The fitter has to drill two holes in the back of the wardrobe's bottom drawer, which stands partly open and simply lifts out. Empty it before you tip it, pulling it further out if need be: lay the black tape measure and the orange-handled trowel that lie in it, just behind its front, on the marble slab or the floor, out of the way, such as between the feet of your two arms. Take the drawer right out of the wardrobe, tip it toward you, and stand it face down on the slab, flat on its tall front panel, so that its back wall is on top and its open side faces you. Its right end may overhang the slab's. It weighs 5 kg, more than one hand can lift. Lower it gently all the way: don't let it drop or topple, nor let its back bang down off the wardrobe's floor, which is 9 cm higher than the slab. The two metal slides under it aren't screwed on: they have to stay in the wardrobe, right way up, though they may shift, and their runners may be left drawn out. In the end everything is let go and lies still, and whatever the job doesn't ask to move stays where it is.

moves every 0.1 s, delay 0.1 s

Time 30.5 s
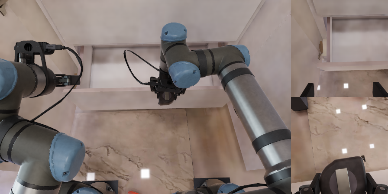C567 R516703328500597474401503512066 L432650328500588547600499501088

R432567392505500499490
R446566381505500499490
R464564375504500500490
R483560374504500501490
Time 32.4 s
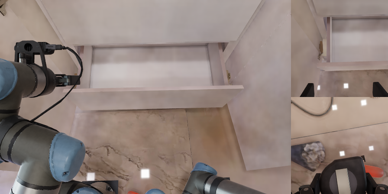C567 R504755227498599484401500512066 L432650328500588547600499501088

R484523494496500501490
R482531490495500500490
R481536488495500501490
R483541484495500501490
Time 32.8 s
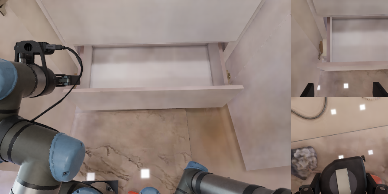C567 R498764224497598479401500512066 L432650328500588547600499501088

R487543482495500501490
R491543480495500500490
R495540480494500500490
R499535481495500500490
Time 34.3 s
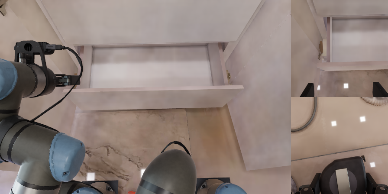C567 R495789212497595469401500512066 L432650328500588547600499501088

R500514500
R500511500500500500521
R500507500500500500521
R500503500500500500521
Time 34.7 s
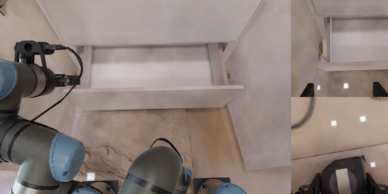C567 R495794212497595469401500512068 L432650328500588547600499501088

R500502500500500500517
R500486500
R500472500
R502457515501504500500
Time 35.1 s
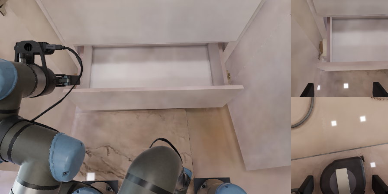C567 R494792212497595469401500512087 L432650328500588547600499501088

R505456530501508499500
R507457548502514498493
R507462553503515497493
R508466557504517497490
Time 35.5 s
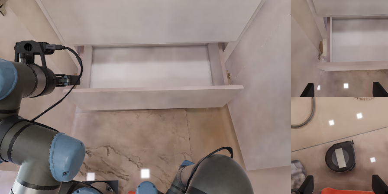C567 R496776223495596471403502523084 L432650328500588547600499501088

R508466557504516497500
R508465557503517497493
R508465557503517497500
R508466557503517497493
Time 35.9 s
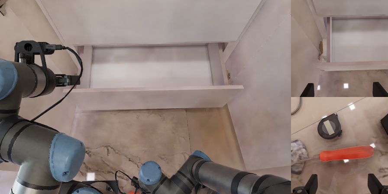C567 R497764244493597476410504543075 L432650328500588547600499501088

R508466557503517497500
R508466557503517497493
R508465557504518497495
R508465557504518497492
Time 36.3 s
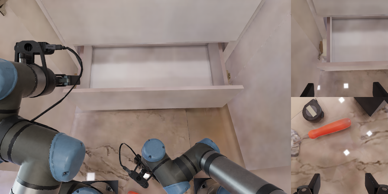C567 R499751264492598482421505561068 L432650328500588547600499501088

R508465556503518497495
R509466557503518497492
R509466557503518497500
R509466557503517497492
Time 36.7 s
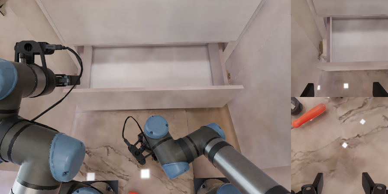C567 R501739285492599488437504578060 L432650328500588547600499501088

R509465556503517497500
R509466556503517497493
R509466557503517497500
R509467557503517497493
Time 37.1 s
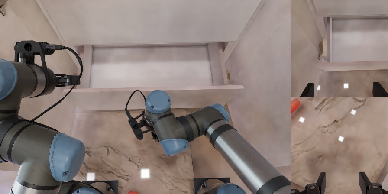C567 R503726305493600494455502589053 L432650328500588547600499501088

R509466556503517497500
R509466556503517497493
R508466556502516497500
R506466556502516497500
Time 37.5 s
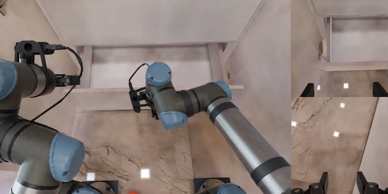C567 R505713326495600499475500597046 L432650328500588547600499501088

R505465555503517497500
R503471546503515497500
R503477536502512497500
R502489519500506498500
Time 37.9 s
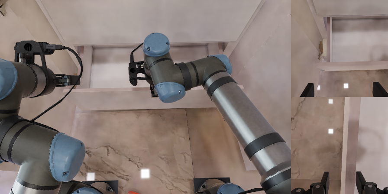C567 R505701344499600503494497600044 L432650328500588547600499501088

R502496508
R501501501
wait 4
R501506500
R501510500
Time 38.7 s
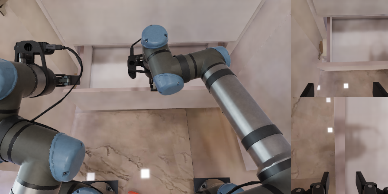C567 R506700347500600503498497600044 L432650328500588547600499501088

R500514500
R500514500
R500515499
R500514499
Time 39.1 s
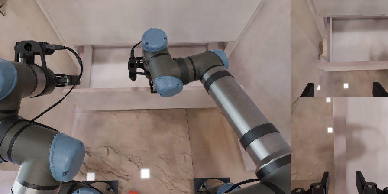C567 R506703347500600503498497600044 L432650328500588547600499501088

R500514499
R500514500
R500515499501500500491
R500514500501500500491
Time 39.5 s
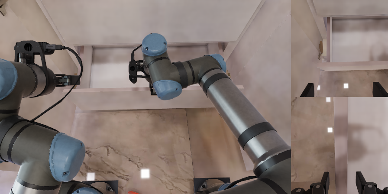C567 R506709347500600503498497600044 L432650328500588547600499501088

R500514499500500500488
R499514500
R500511499500500500490
R500507499500500500492
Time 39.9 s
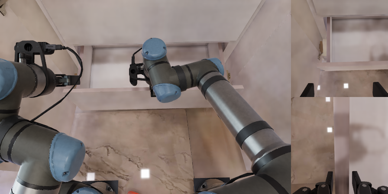C567 R506714347500600504498496600032 L432650328500588547600499501088

R500503499500500500487
R499501500500500500493
R499500500500500500490
R499500500500500500494
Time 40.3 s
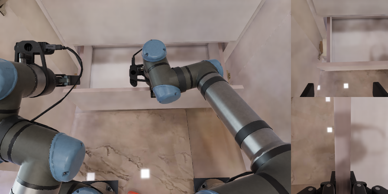C567 R506715347500600504498496600021 L432650328500588547600499501088

R499500499500500500479
R499501497500500500479
R499501495500500501479
R499501492
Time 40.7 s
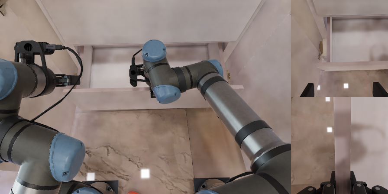C567 R506715347500600504498496600021 L432650328500588547600499501088

R499501487
R500500484
R500500488
R499500488
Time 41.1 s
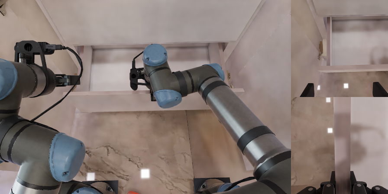C567 R506715343500600504498496600021 L432650328500588547600499501088

R499500487
R499500482
R499499484
R499500484501500500490
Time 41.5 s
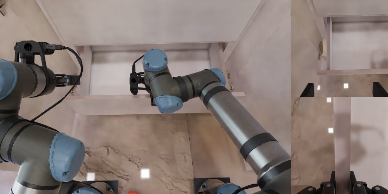C567 R506716338500600503498497600021 L432650328500588547600499501088

R499501484
R499501483
R500500485
R499501484502500500490
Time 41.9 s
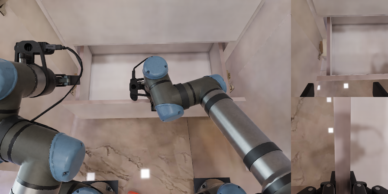C567 R506716333500600504498496600021 L432650328500588547600499501088

R499502484
R499503483503500500490
R500502486
R500503486503499500490
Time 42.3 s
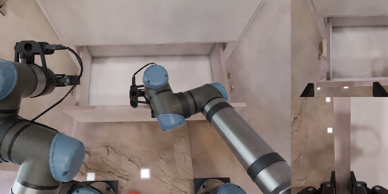C567 R506718327500600506498494600021 L432650328500588547600499501088

R499503486503499500490
R499504484503500500490
R499504486503500500490
R499505487503500500490
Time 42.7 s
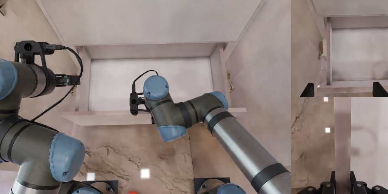C567 R507719322500600509498491600021 L432650328500588547600499501088

R499506487504500500490
R499506486504500500490
R500506487504500500490
R500507487504500500490
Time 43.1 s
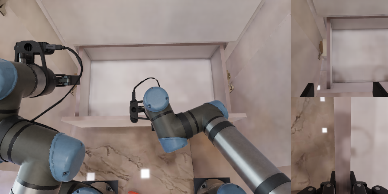C567 R507722317500599513498487599021 L432650328500588547600499501088

R499508488504500500490
R499508487504500500490
R499507489504500500490
R500508488504500500490
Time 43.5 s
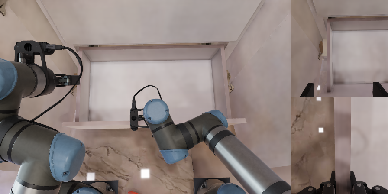C567 R507725312500598518498482598021 L432650328500588547600499501088

R500509489505500500490
R500509488505500500490
R499508490505500500490
R499508491504500500490
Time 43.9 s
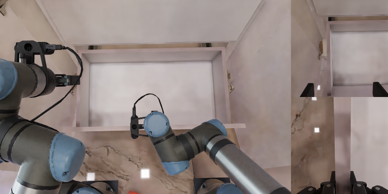C567 R507729308500597523498477597021 L432650328500588547600499501088

R499509491505500500490
R500511490505500500490
R500509491504499500490
R500508493504500500490
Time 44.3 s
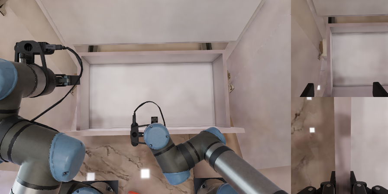C567 R507732304500596527498473596021 L432650328500588547600499501088

R499508493504500500490
R499507494504500501490
R500505497
R500502499
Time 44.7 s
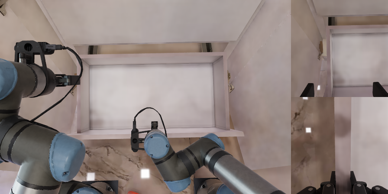C567 R507736301499595531498469595021 L432650328500588547600499501088

R500501500
R500499500502500500514
R500499500501500500506
R500499500501500500506
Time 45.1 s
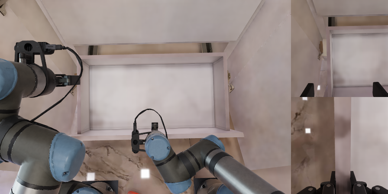C567 R507737300499595532498468595023 L432650328500588547600499501088

hold
R499493497
R500486495
R499472491500500500514
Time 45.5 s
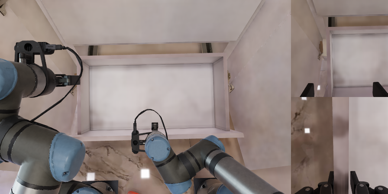C567 R507735300499595532498468595027 L432650328500588547600499501088

R500464488500500500514
R499473491501500500514
R500488496
hold
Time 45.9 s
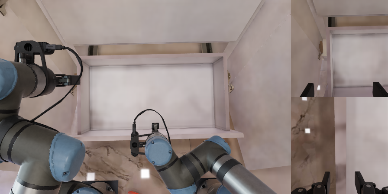C567 R507725297499594533498467594041 L432650328500588547600499501088

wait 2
R497497506
R489490525501500502500
R479481554502499503500
R471475583503498505500
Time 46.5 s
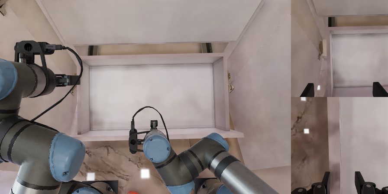C567 R505723302498594534498466594041 L432650328500588547600499501088

R468473606504498506500
R470476623506498507500
R476482633507498507500
R485490634507497506500
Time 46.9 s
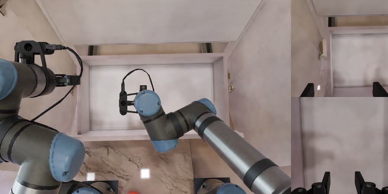C567 R493715334491592538499462593041 L432650328500588547600499501088

R494496627507497505500
R502502610507497504500
R506505586506498503500
R506505554504499501500
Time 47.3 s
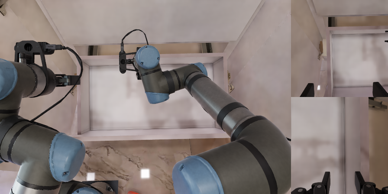C567 R488713383483587546498453588041 L432650328500588547600499501088

R503502525
R501501506
R501500501
hold
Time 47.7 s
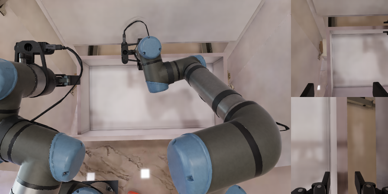C567 R488714393482586548498451587041 L432650328500588547600499501088

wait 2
R500505503
R498510504
R498513506
R498512506
R497512506500500501493
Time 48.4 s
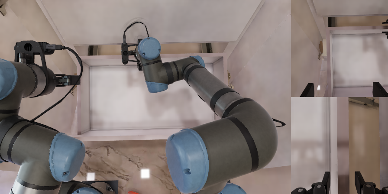C567 R488717394482586548498451587041 L432650328500588547600499501088

R497513506500500501493
R497513505500500500490
R498513506
R498509504500500500491
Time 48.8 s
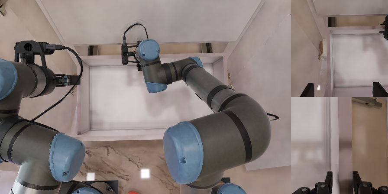C567 R488722396482586548498451587033 L432650328500588547600499501088

R497505503500500501493
R498501501500500501489
R499502500500500500495
R500501500500500500492
